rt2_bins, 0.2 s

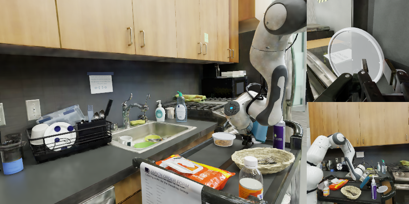R 582 -220 27, 29 -73 -62, -22 58 -78, 30. Camera -110 636 377, 92 -39 -12, -39 -92 -6

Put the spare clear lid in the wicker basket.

0 129 124 128 128 128 128 169
